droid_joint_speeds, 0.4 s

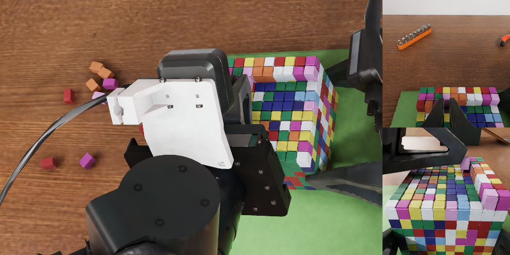R joints 15 135 48 58 -74 -28, 326 10 28, -2 99 -14, 100 2 0, 81. L joints -48 104 24 55 -46 -19, 330 66 84, 95 1 -31, 2 -100 1, 6. Camera 25 -203 698, 37 41 -83, 18 -91 -37

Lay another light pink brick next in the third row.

[0.00, 0.00, 0.00, 0.00, 0.00, 0.00, 0.17, 0.03, 0.03, 0.01, 0.03, 0.03, 0.02, 0.97]
